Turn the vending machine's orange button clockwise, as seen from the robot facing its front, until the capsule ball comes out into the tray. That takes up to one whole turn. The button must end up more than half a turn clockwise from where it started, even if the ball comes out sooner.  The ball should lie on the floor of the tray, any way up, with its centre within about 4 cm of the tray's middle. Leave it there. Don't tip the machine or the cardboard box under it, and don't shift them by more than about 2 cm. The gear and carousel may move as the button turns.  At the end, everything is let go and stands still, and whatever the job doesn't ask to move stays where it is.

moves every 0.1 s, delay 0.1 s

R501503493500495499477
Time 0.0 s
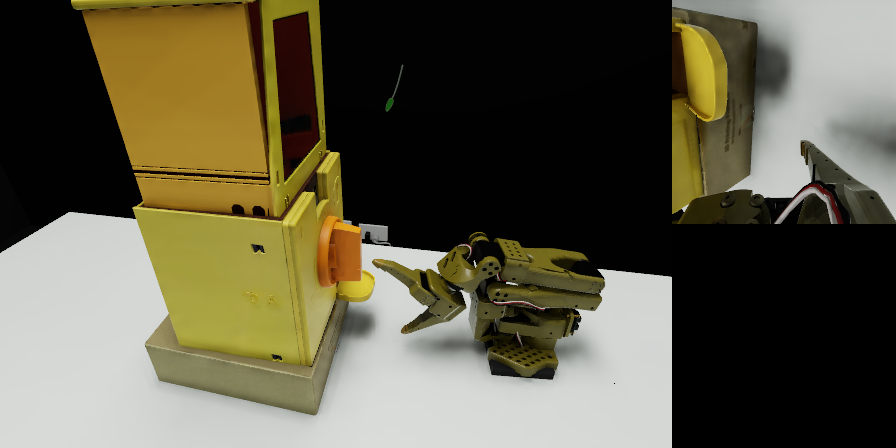C531 R515611355437578504578563496115

R503508486499491496477
R505508477497486496483
R507510472496483495500
R504496475492491499500
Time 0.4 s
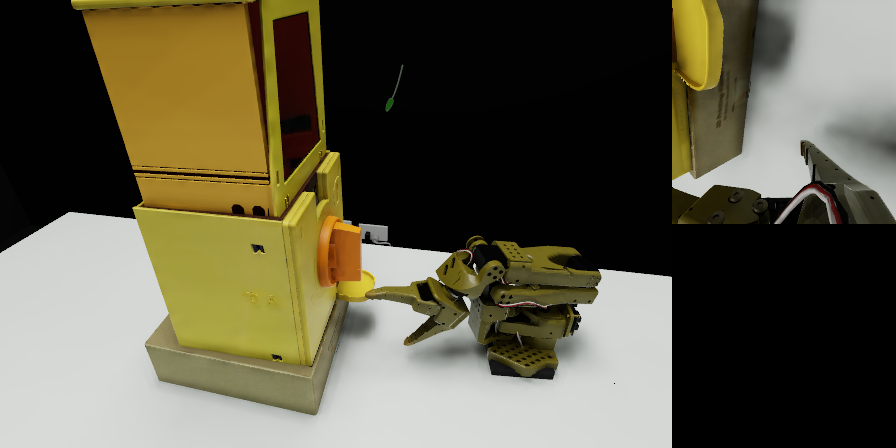C531 R515612348439579493579562506093

R499482481488499503500
R495473491488507506500
R495472499489511505500
R497469494487509500500
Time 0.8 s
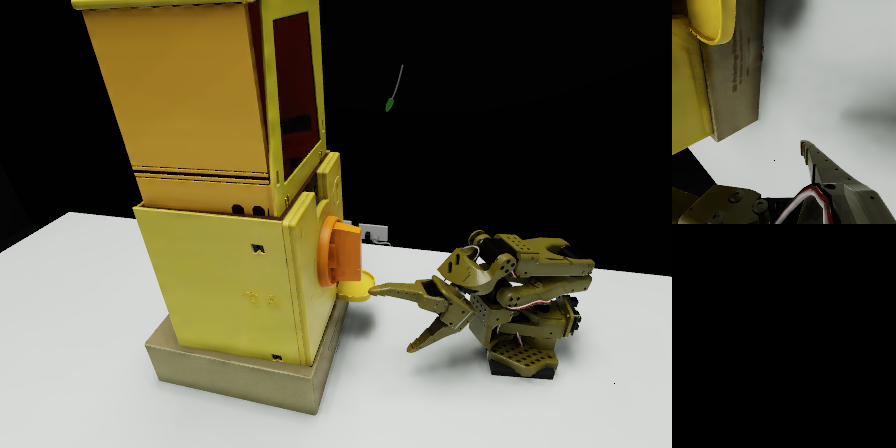C531 R515606342435574481575566498093

R501468486486505495500
R499474487488503497500
R496480491491503501500
R497492496495502500500
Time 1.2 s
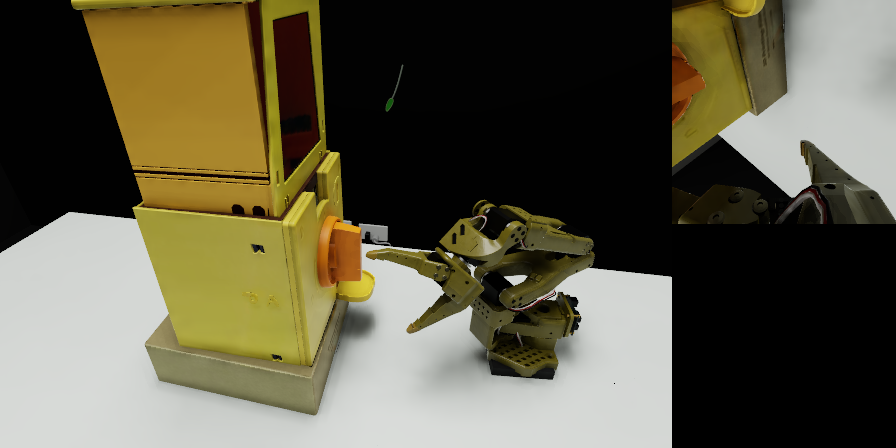C531 R514592337432568474573564476093

R499499499
hold
R500502500
R500502500
R500502500
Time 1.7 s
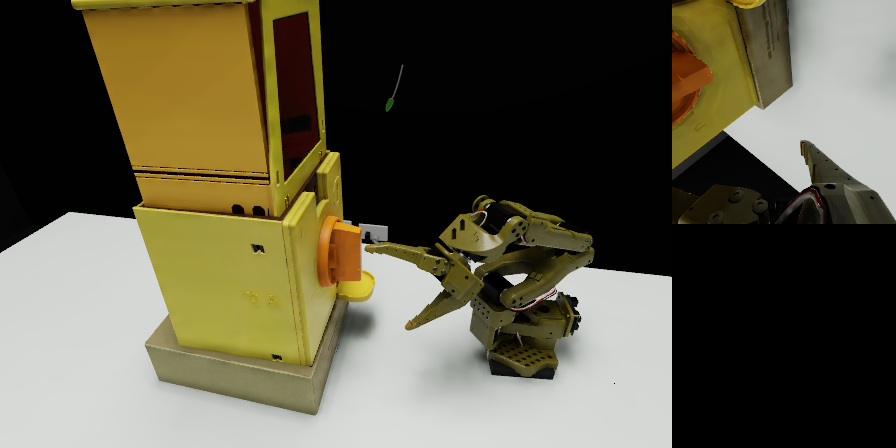C531 R513590337431567473573564474093

hold
hold
hold
R494500501500502500500
R488500502500504500500
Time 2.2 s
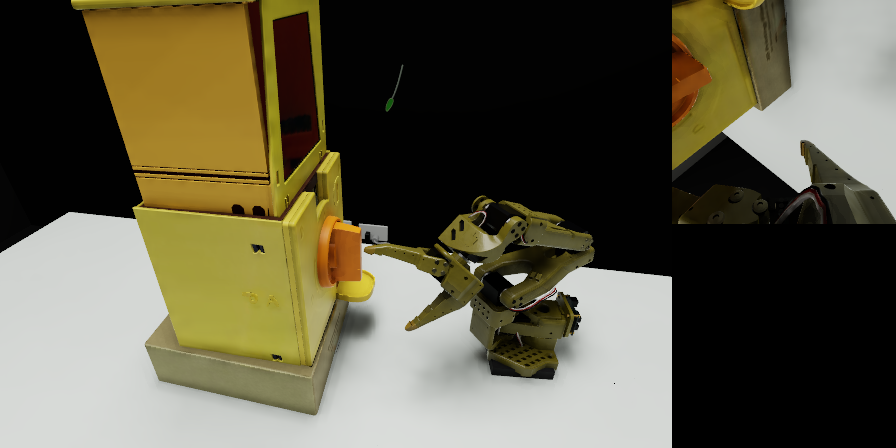C531 R513591337432568473573563474093

R483500505500507500500
R481500509500509500500
R486501513501509499500
R492501515501510499500
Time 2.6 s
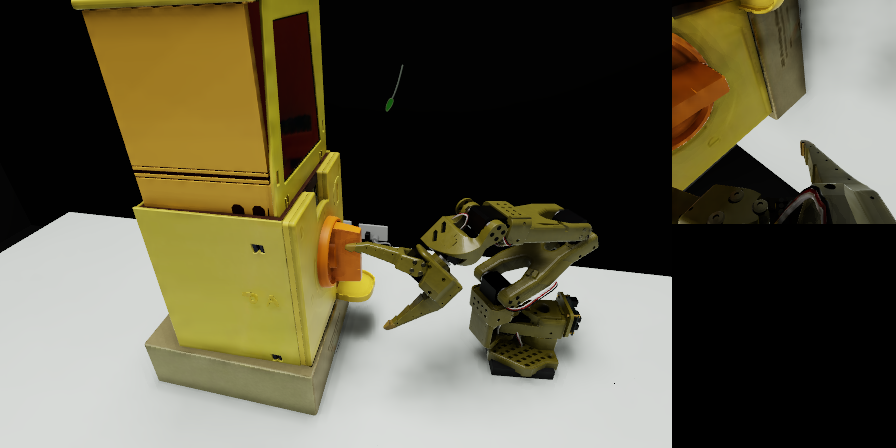C531 R506591338429568479570563468093

R497500510500506500500
R499499509500505500500
R500498510500506500500
R500498508500505501500
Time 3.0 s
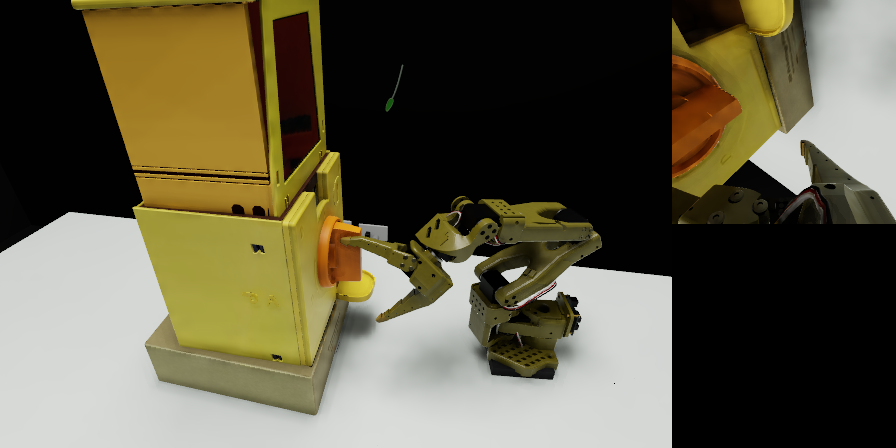C531 R505591342428568484568563463093

R501499509500505501500
R502501510500505500500
R501500511500506500500
R501501510500506500500
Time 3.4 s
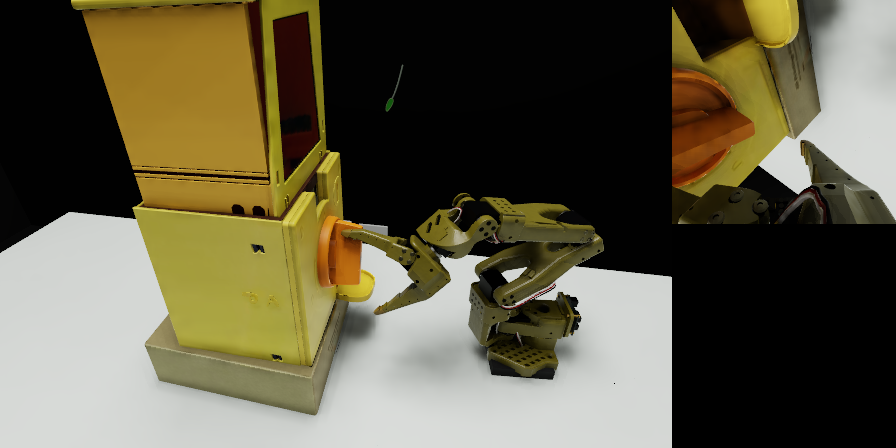C531 R504590344427567488565564459093

R502503510500506499500
R502503509500505499500
R502504506500503499500
R502503503
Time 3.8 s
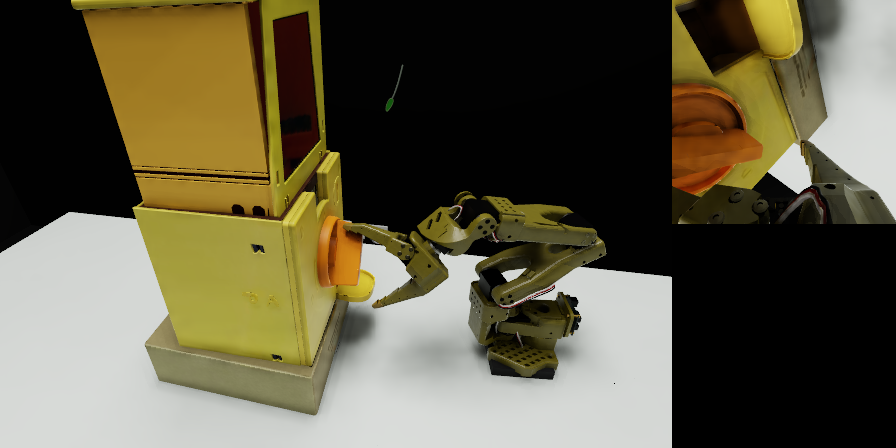C531 R504590347425566491562564456093

R502503502
R501502502
R502503502
R501503502
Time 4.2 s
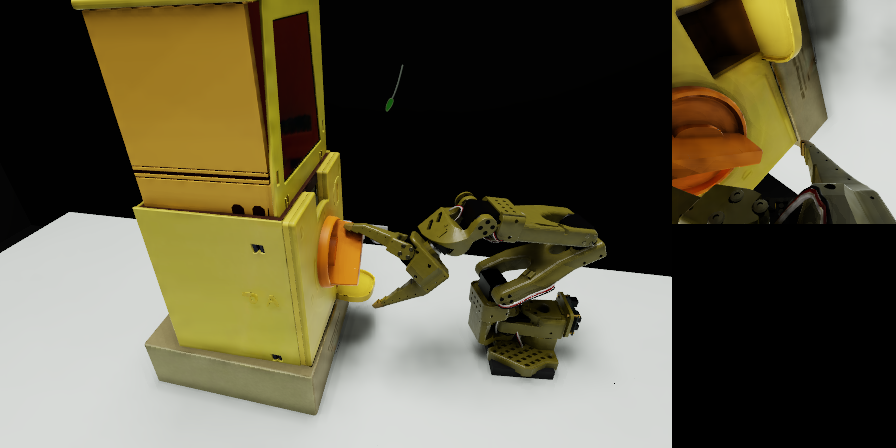C531 R504590347425566492562565455093

R501502501
hold
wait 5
R500503503500502499500
R500506506500503499500
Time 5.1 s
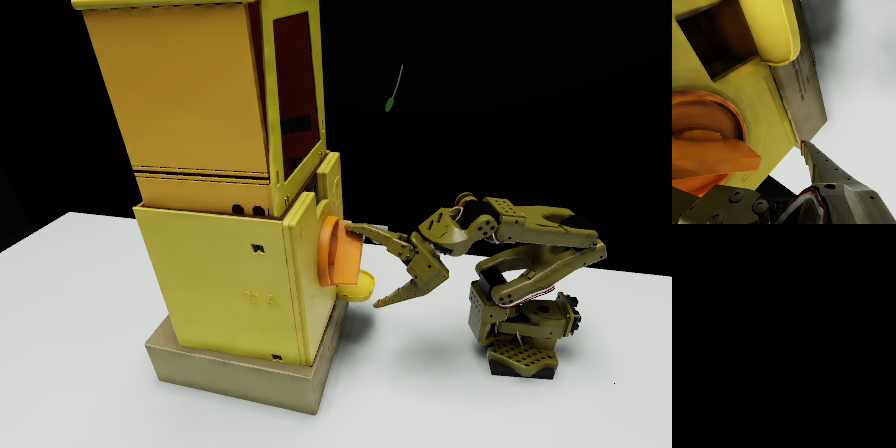C531 R505590348426566493562564455093

R500512508500505500500
R500516509500505500500
R500515508500504500500
R501515506500503499500
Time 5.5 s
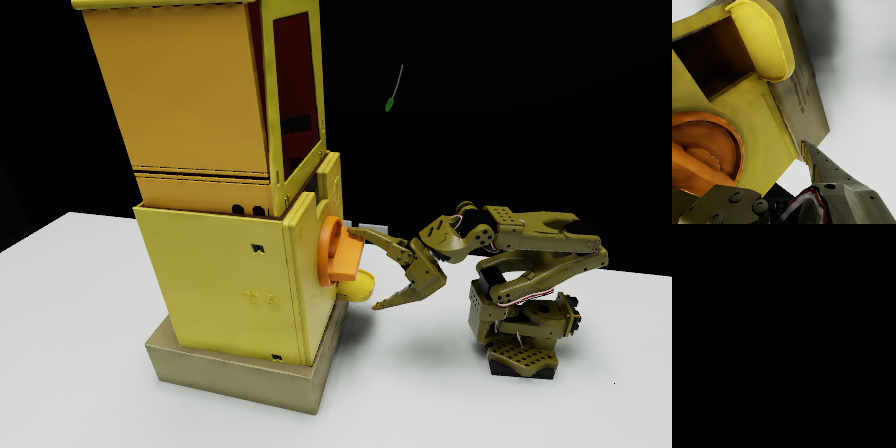C531 R505594351424565497558565451093

R500514503
R500513501
R500513499
R500512497500498500500
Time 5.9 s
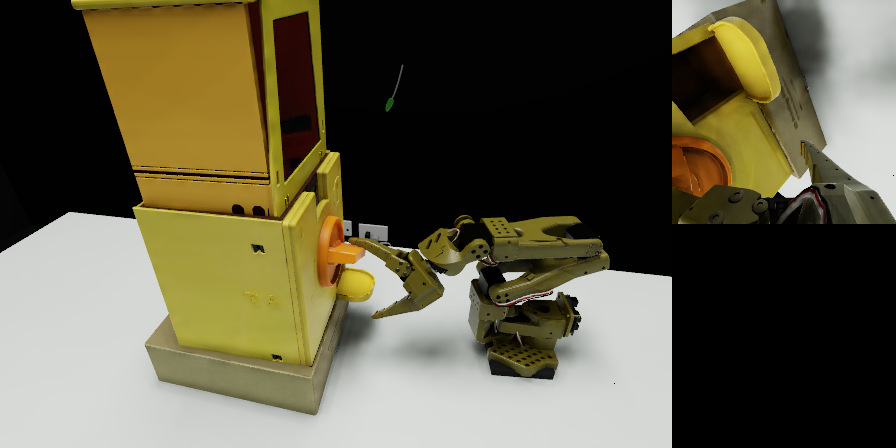C531 R504599352424565499557565450093

R500512494500497499500
R501512492500495498500
R501510489500493498500
R501508487500492498500
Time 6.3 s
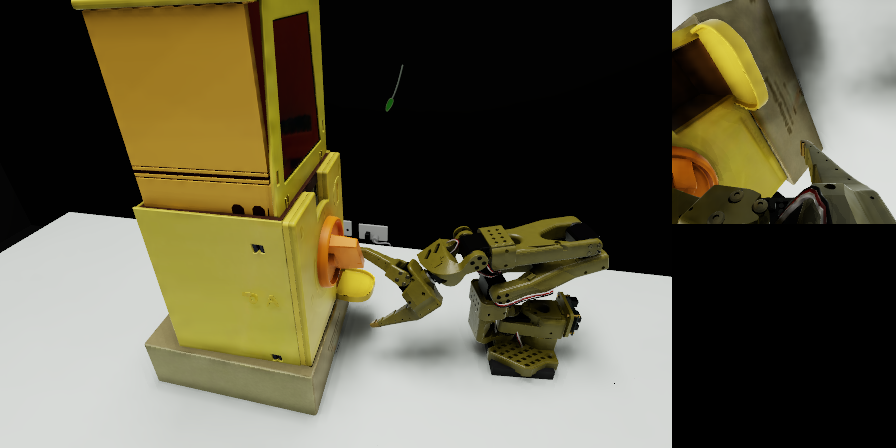C531 R504602351423564498556566450093

R500505486501491498500
R499502485501490499500
R499498484501490500500
R498494484500490501500
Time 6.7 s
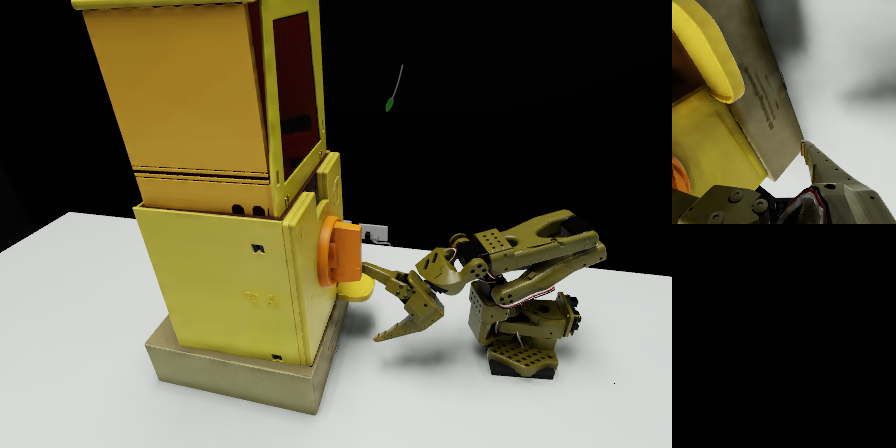C531 R505605347427568491563563455093

R497491484500491501500
R496487485500491502500
R496484486500492503500
R495481486500492504500
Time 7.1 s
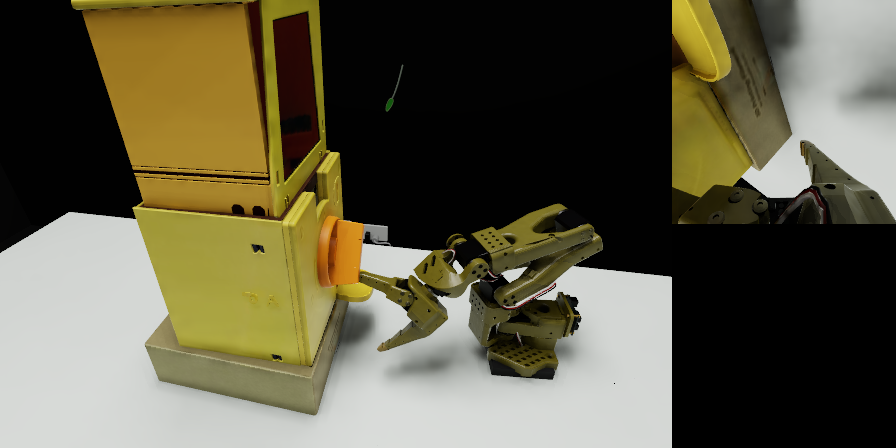C531 R506605343431571486570560461093

R495481487500493505500
R495481489499494506500
R495483492499496505500
R495484494499497505500
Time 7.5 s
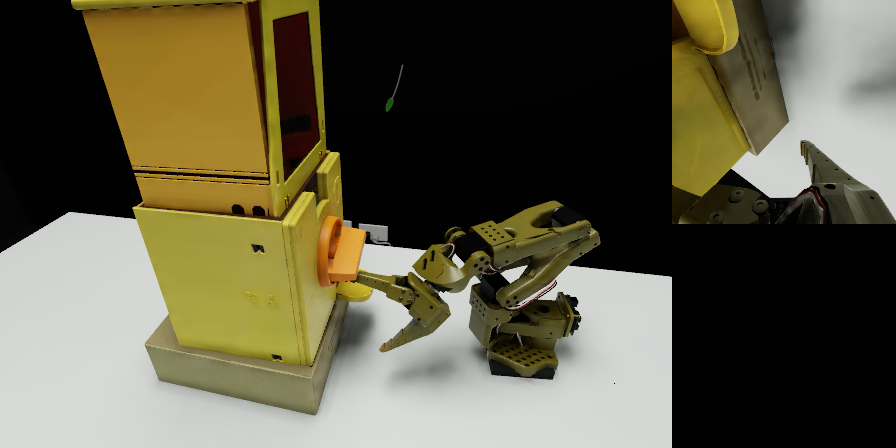C531 R506603340433572482573559465092

R495487495499497505500
R496489496500497505500
R496490496500498505500
R496491496499498505500
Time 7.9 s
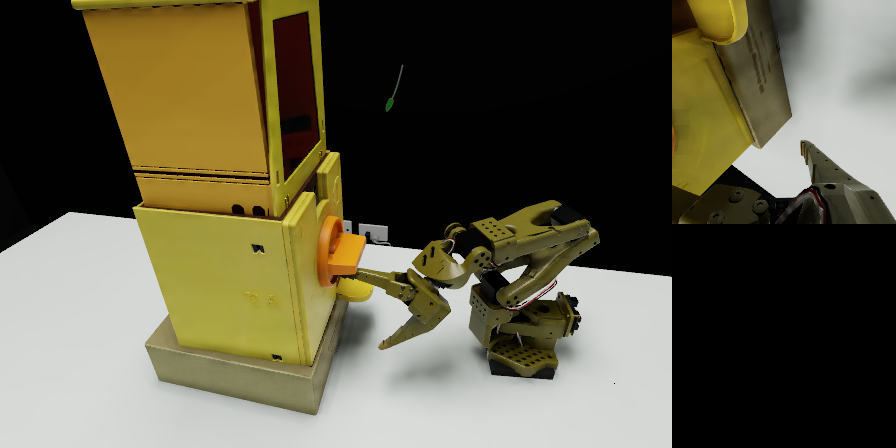C531 R505601339433572481573559466092

R496492497499498505500
R496491496500498505500
R497493497500498504500
R498495498500499503500
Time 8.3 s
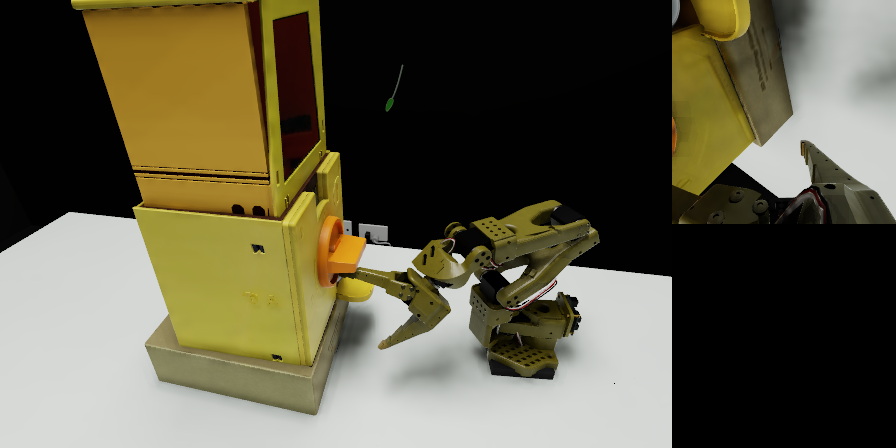C531 R505600339432571480572560466092

R498497499
hold
hold
hold
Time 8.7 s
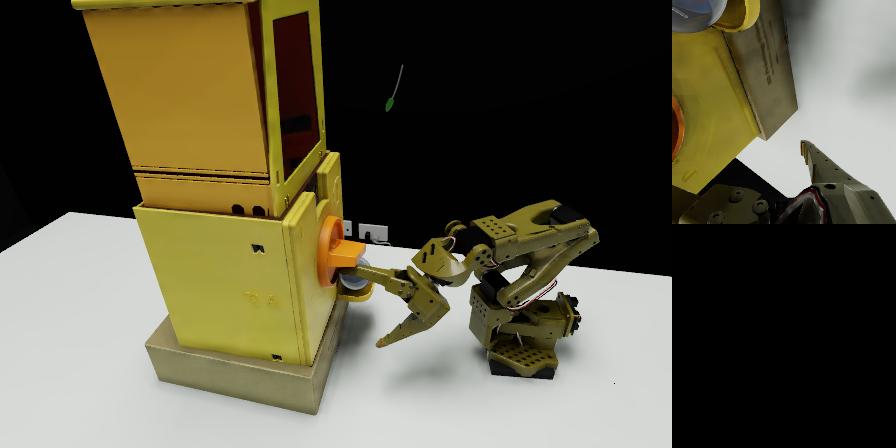C531 R505599338431569480571562466092

hold
hold
hold
R510502498500497500500
R520504495500494500500
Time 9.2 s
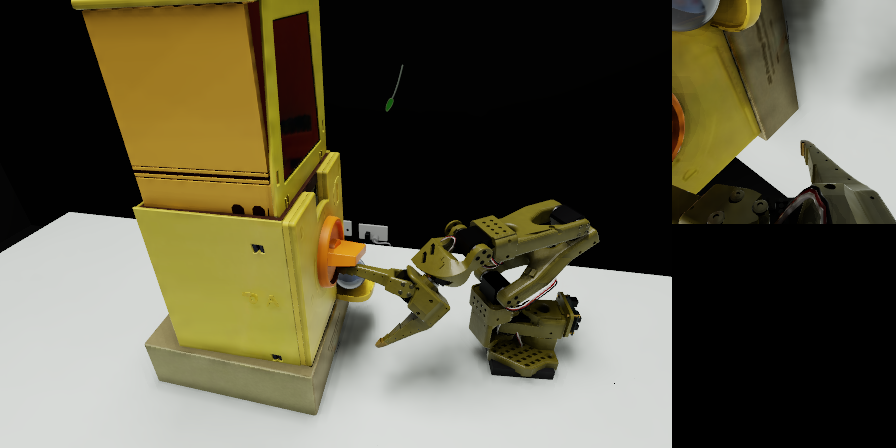C531 R505598338430569479571562467092

R524503495500492500524
R522502497500493499524
R518500498500494499517
R513502498500496498500
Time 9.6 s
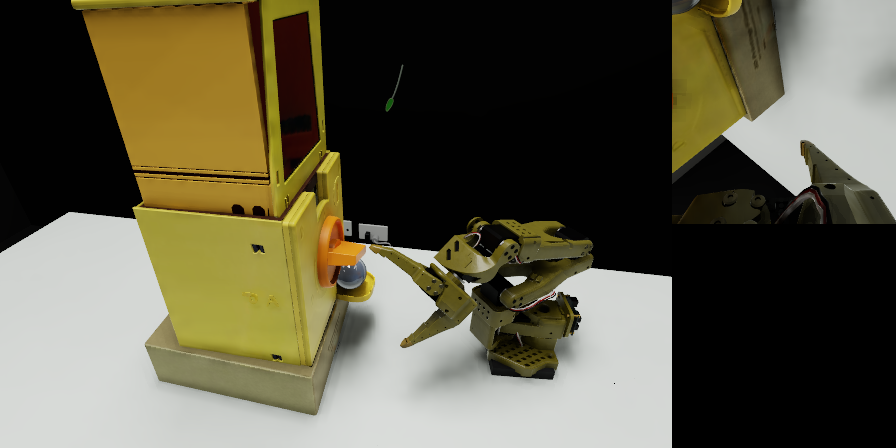C531 R513597336431566472572564473113

R514496498500495498500
R517490499501494498500
R510492499500496499500
R504499500
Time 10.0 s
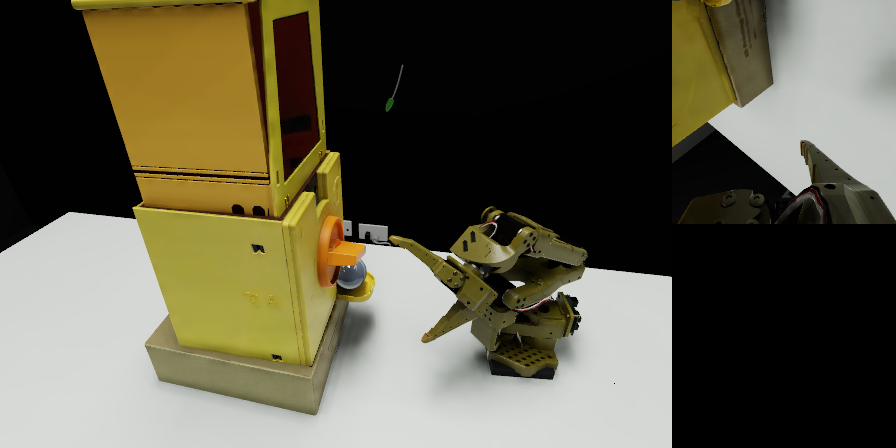C531 R518594336434567467575563479115

R502503501
R502504500
R502504500
R502504501
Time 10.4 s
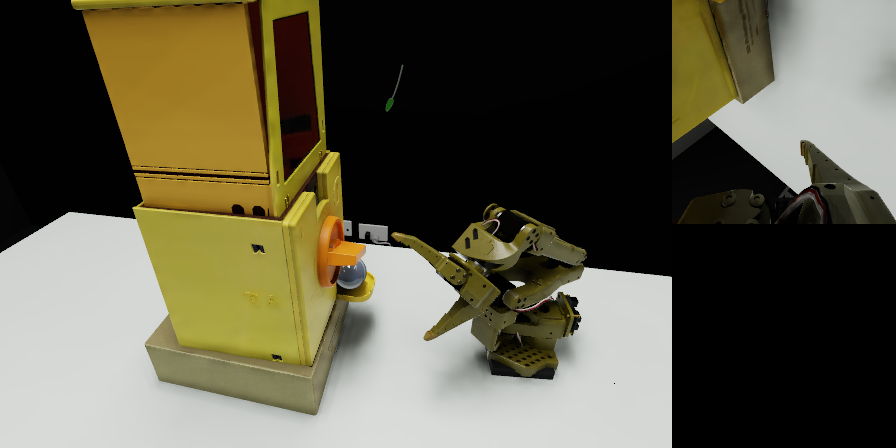C531 R519594336434567467575563479115

R501503501
R500502500
hold
hold
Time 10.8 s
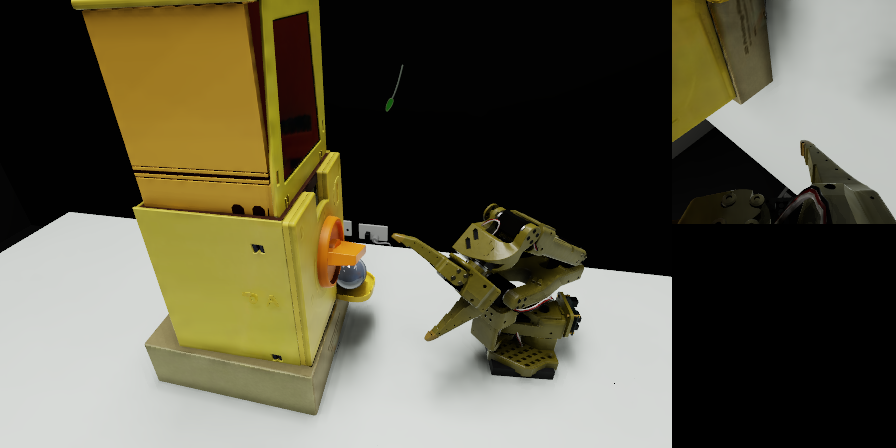C531 R519594336434568467575563479115

hold
hold
hold
hold
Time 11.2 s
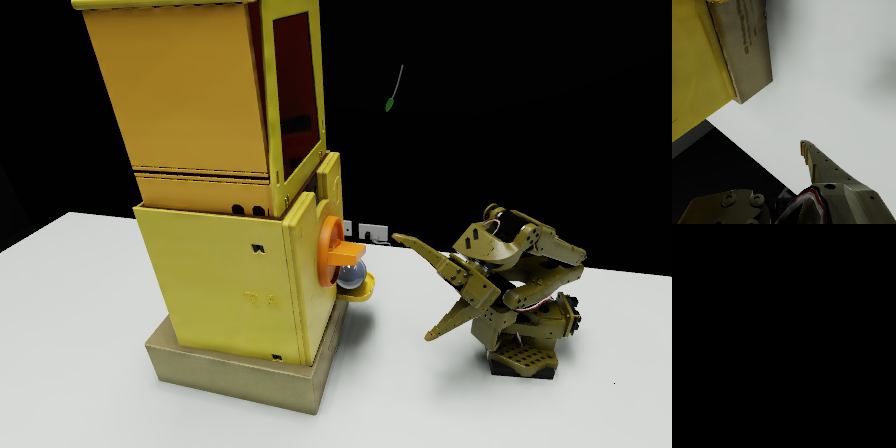C531 R519594336434568467575563479115

hold
hold
hold
hold
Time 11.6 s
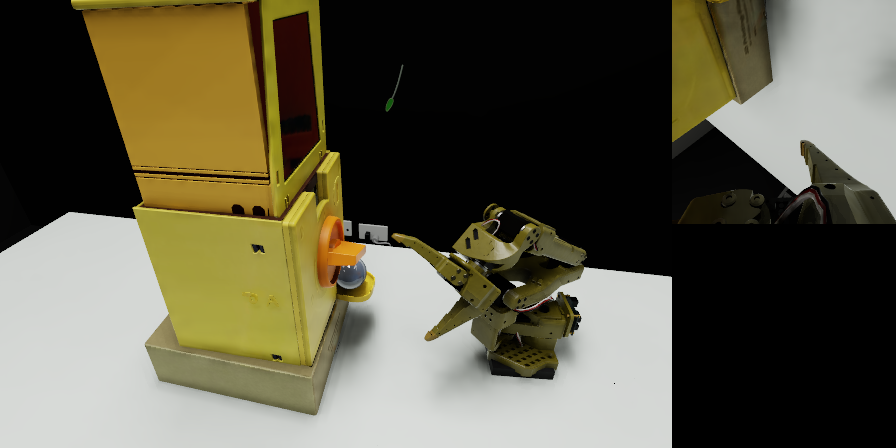C531 R519594336434568467575563479115

hold
hold
hold
hold
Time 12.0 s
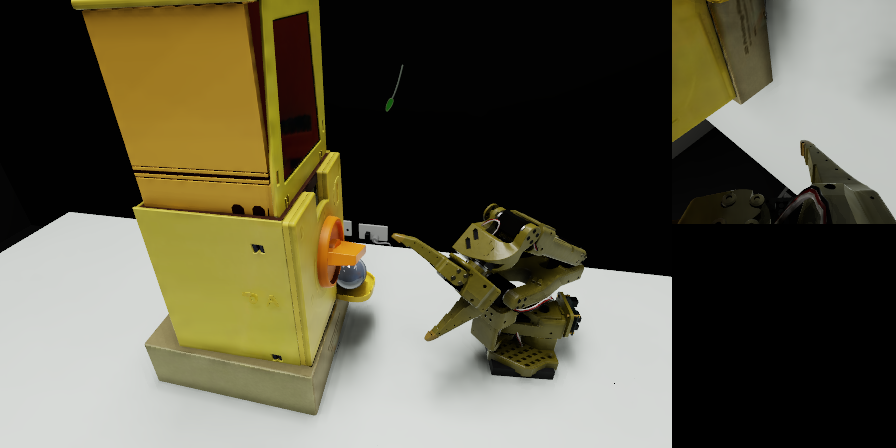C531 R519594336434568467575563479115

done
